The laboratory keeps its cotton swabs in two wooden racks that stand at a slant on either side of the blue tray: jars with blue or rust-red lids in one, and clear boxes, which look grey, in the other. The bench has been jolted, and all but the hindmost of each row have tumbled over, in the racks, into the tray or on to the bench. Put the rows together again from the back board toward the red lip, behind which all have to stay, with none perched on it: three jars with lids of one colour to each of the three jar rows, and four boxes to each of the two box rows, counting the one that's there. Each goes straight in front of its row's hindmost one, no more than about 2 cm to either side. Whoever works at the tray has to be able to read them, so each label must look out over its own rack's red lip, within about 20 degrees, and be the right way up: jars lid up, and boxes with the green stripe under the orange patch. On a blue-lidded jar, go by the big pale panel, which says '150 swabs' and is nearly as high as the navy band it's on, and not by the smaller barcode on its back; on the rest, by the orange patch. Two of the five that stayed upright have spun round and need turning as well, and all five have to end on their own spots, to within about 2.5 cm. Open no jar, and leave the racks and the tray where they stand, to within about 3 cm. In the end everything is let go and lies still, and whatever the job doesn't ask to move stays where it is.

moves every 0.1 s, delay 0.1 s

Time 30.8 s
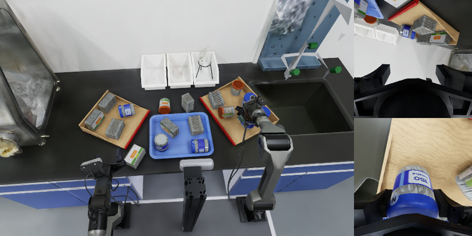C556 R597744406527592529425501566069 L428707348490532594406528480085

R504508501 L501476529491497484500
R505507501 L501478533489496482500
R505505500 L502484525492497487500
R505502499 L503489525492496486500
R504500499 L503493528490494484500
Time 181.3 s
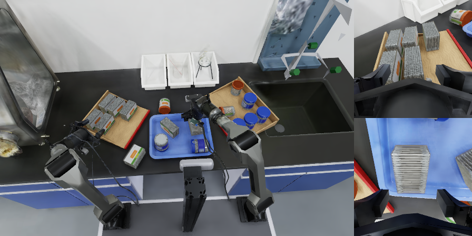C556 R524738407494594533402500482084 L398731393534549581586519453084

R502499501 L510494500502505506500
L509495500503505506500
L509495500503505507500
L508498500501504505500
L506500501500502502500
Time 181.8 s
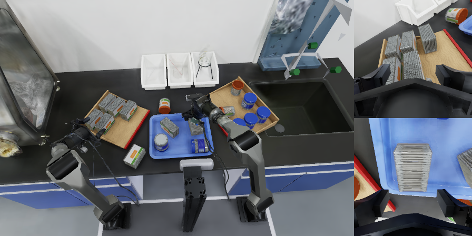C556 R525738408495594533402500483084 L400728393534548580581528449084

L504502501
L503502501
L503502501
L503502501
L502502500
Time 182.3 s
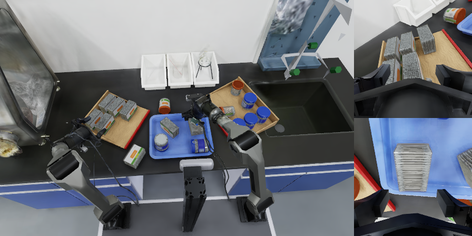C556 R525738408494594533402500483084 L401728393535549580580529448084

L501502500
hold
hold
hold
hold
